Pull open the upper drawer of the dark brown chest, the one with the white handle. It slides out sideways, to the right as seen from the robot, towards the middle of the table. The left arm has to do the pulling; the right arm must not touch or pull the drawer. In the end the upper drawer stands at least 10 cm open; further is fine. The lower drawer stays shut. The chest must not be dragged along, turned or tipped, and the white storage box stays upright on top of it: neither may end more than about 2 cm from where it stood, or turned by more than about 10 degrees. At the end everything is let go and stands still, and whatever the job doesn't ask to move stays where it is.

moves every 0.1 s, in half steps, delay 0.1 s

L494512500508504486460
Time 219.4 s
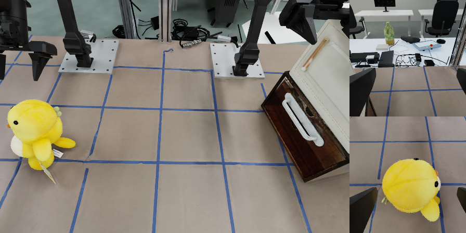C557 R399604345498568427400498500086 L588560334496524403400500504086

L490526498517506475460
L486540498520508467460
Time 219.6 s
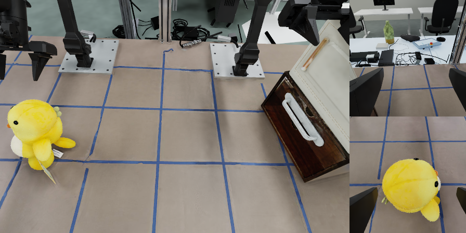C557 R399604345498568427400498500086 L587562334496528404400505505060

L484550498520510467460
L486558498520512467473
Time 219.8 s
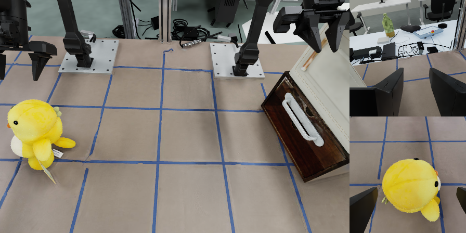C557 R399604345498568427400498500086 L585568333497537407402518511014

L490562498522510468486
L496566500522510468500
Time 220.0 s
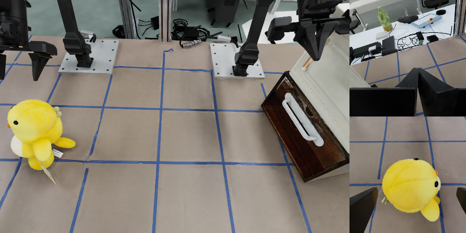C557 R399604345498568427400498500086 L584574333497544410405528516000

L499564502522510468500
L507566503524508469500
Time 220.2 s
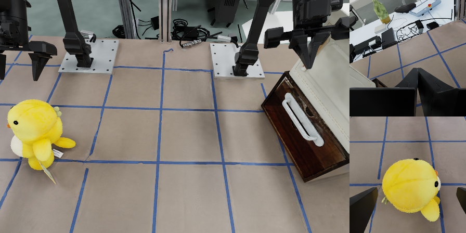C557 R399604345498568427400498500086 L584579334499549413409535521000

L511566505524508469500
L517564505524508469500
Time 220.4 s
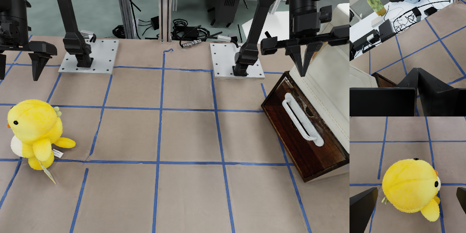C557 R399604345498568427400498500086 L585586334502556417413542527000

L519564506526508469500
L523558507526508469500
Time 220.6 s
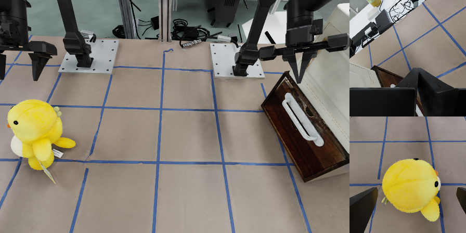C557 R399604345498568427400498500086 L586592335506563422419549533000

L527558509527508470500
L528552510527508472500
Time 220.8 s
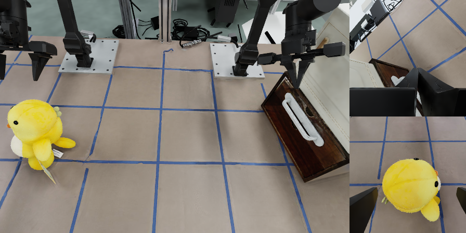C557 R399604345498568427400498500086 L589598336510569428426553540000

L527548509528508475500
L526542506530510475500
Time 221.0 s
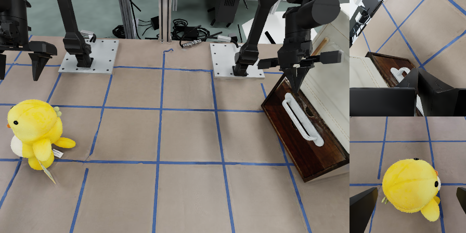C557 R399604345498568427400498500086 L592604337515574435432556548000

L527538507530510475500
L525532508530512475500
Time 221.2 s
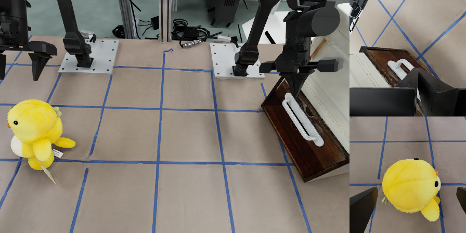C557 R399604345498568427400498500086 L595609338520580444440555558000

L523532507531512478500
L523528507530512480500
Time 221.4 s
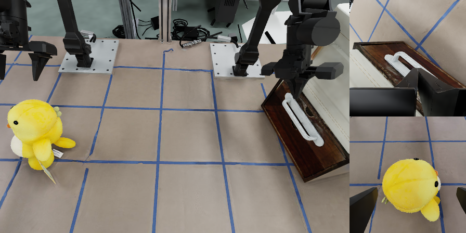C557 R399604345498568427400498500086 L597612339524583450446554564000

L521524507529512482500
L512514503520508489500
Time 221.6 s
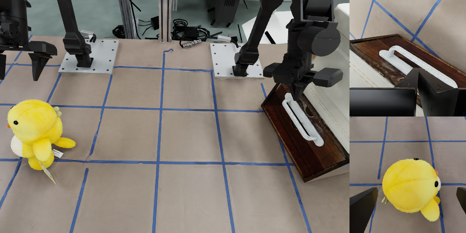C557 R399604345498568427400498500086 L599615340527587458452550572000

L510510502517508490500
L509510504520510489500
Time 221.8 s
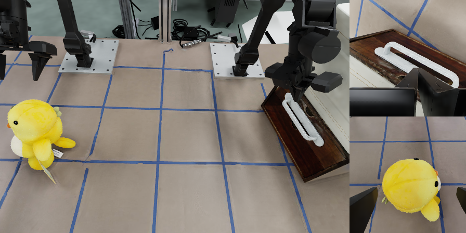C557 R399604345498568427400498500086 L600616340529588463456546577000

L509512504520510489500
L506506502511504494500
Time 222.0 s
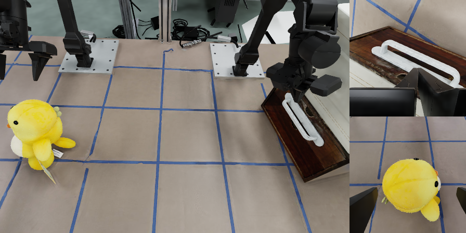C557 R399604345498568427400498500086 L601617341532590469461542582000

L506504502511506494500
L506504500516508492500
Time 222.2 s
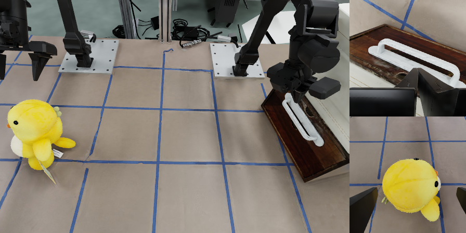C557 R399604345498568427400498500086 L602618341533590472463540584000

L507506503521510491500
L504504502513508495500
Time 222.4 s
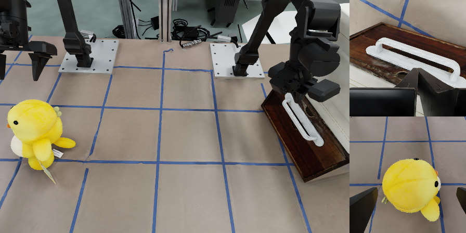C557 R399604345498568427400498500086 L603619342535591478468534588000

L504506502520510493500
L506504500528514490500
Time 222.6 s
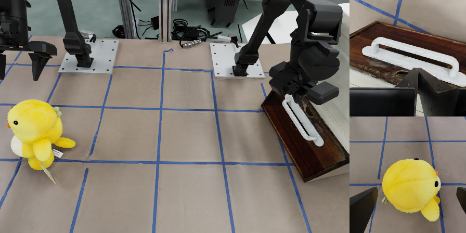C557 R399604345498568427400498500086 L603619342536591480470531590000

L504502500518510492500
L501500503505504498500
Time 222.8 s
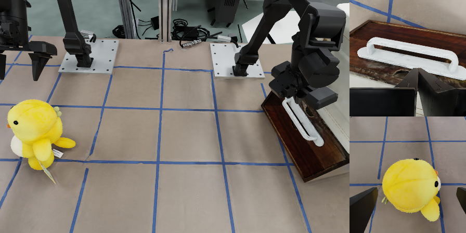C557 R399604345498568427400498500086 L604620342538592488475523594000

hold
hold
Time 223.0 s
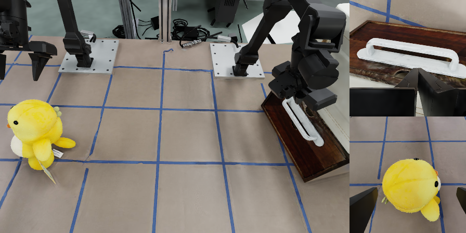C557 R399604345498568427400498500086 L604620342539591488476522594000

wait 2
L508512501503504499500
L517526501504506500500
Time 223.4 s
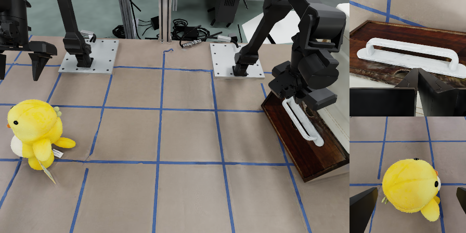C557 R399604345498568427400498500086 L604620342539591488476522595000

L522532500508506501500
L522532500510502502500
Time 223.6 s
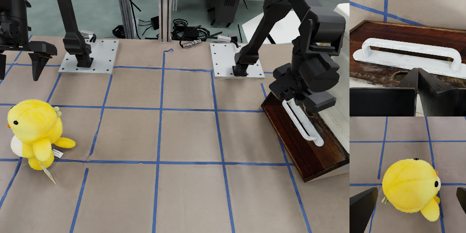C557 R399604345498568427400498500086 L607624342538592489479520596000

L519532501512500503500
L517534501512500503500
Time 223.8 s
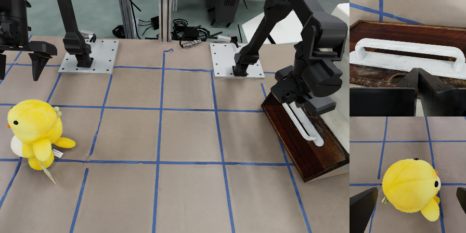C557 R399604345498568427400498500086 L609627343537592493478516596000

L514534502510500502500
L512530503510500502500
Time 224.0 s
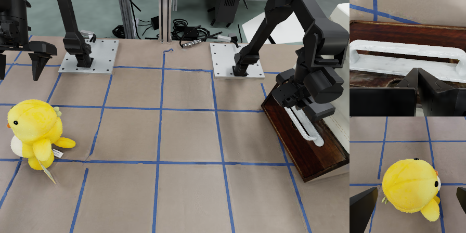C557 R399604345498568427400498500086 L610630343537593496478513597000

L506516500
L504516500
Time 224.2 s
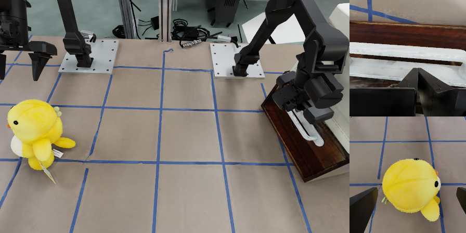C557 R399604345498568427400498500086 L611632343536593499478510597000

L504518502
L504518502
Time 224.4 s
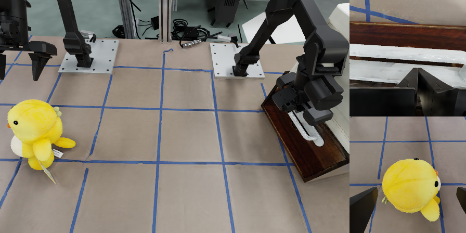C557 R399604345498568427400498500086 L611634343536593499478509597000

L503510499
L501508498
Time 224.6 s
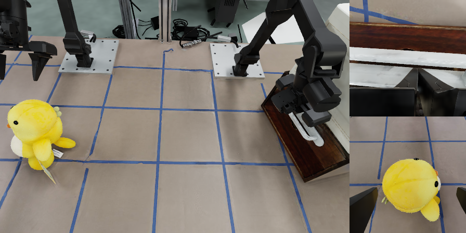C557 R399604345498568427400498500086 L612636344536593499478509597000

L500510500
L500512500
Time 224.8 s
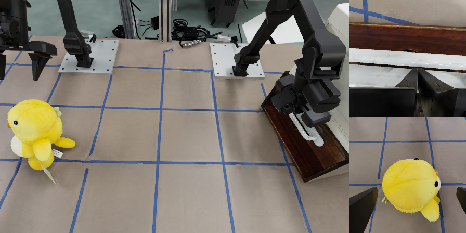C557 R399604345498568427400498500086 L612636343536593499478509597000

L500510500
L500510500
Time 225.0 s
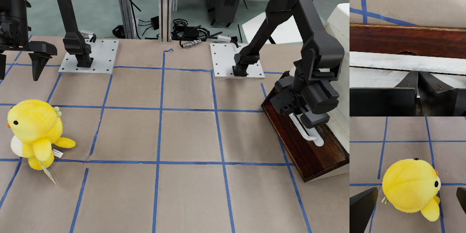C557 R399604345498568427400498500086 L612638344536593499478509597000

L500506500
hold
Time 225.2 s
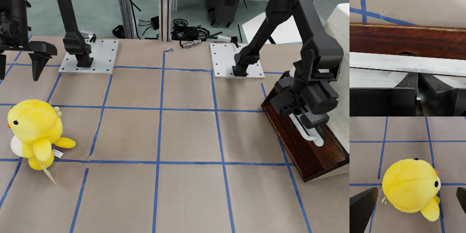C557 R399604345498568427400498500086 L612638344536593499478509597000

hold
hold
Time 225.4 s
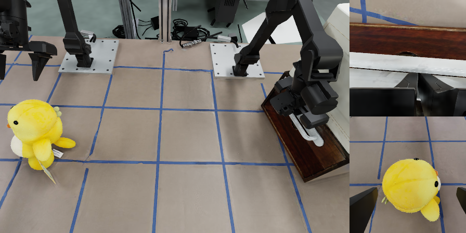C557 R399604345498568427400498500086 L612638344536593499478509597000

hold
L483500495
L463500491497500501500
L441500486
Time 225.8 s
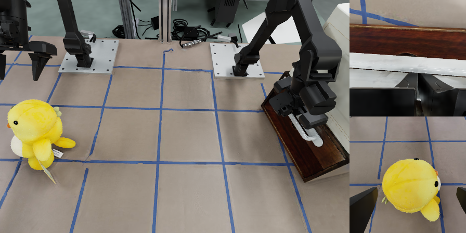C557 R399604345498568427400498500086 L609638343537593499478510597000

L431500484495500502500
L438500487
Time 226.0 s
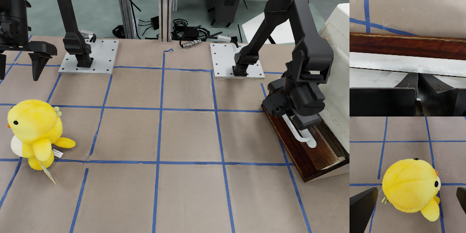C557 R399604345498568427400498500086 L604638342536593498478511597000

L438500487
L433500485497500501500
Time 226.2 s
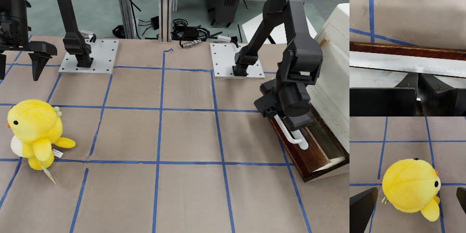C557 R399604345498568427400498500086 L597638340536593497478512597000

L434500486
L436500487495500502500
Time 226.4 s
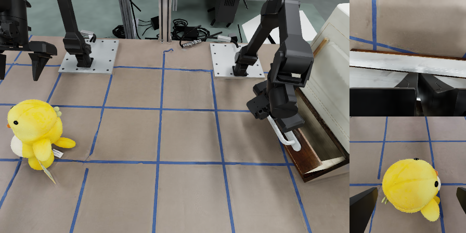C557 R399604345498568427400498500086 L591638339536593496478513597000

L434500486
L446496489497500501500
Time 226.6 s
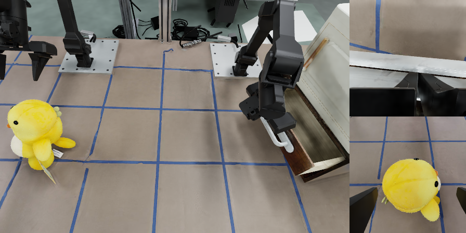C557 R399604345498568427400498500086 L585638337536593494479514597000

L462492493496500500500
L480474496493498501500
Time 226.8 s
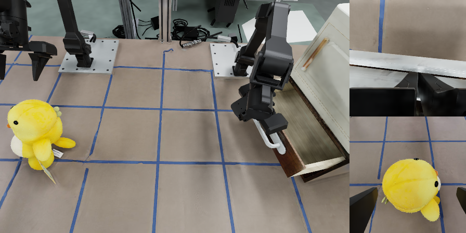C557 R399604345498568427400498500086 L580638336535593493479515597000

L486458496493500501500
L486440496485500500540
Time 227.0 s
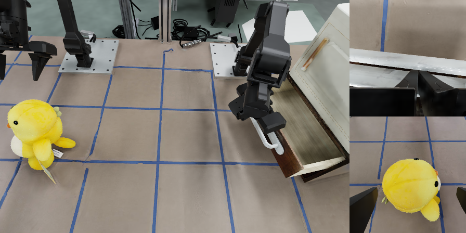C557 R399604345498568427400498500086 L578636336535593491478517596000

L484432498477502499540
L478432495473502502540
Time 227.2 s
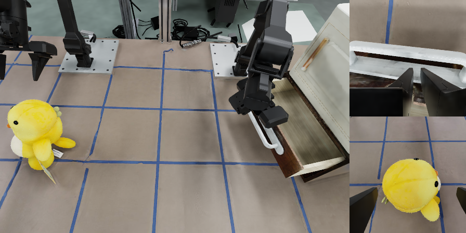C557 R399604345498568427400498500086 L576628335535592484479524595030

L474438494477502503540
L483460495485502505538
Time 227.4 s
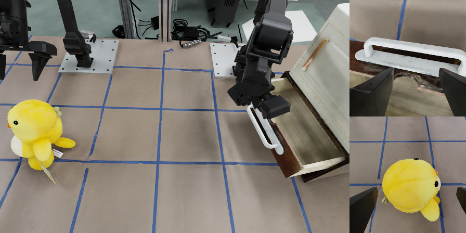C557 R399604345498568427400498500086 L574623335534591478480530593054

L489476495490500502527
L496492498496500500505
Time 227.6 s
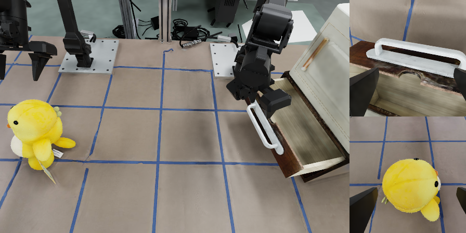C557 R399604345498568427400498500086 L572619334532591473480535592088

L498496499
hold
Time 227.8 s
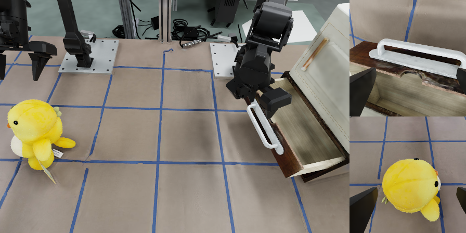C557 R399604345498568427400498500086 L571619334532590472480535591087

hold
hold
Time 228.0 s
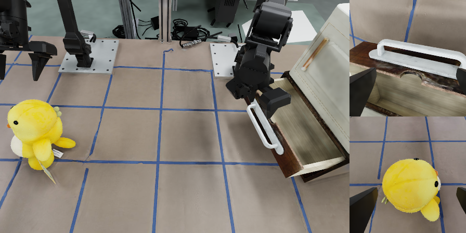C557 R399604345498568427400498500086 L571619334532590472480535591086

hold
hold
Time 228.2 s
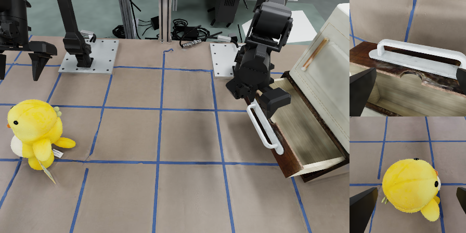C557 R399604345498568427400498500086 L571619334532590472480535591086

hold
hold
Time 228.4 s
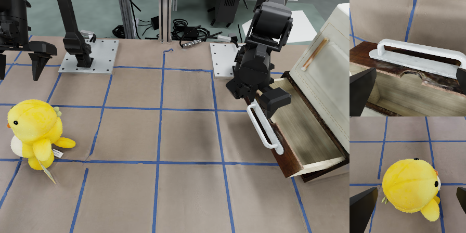C557 R399604345498568427400498500086 L571619334533590472480536591086

hold
hold
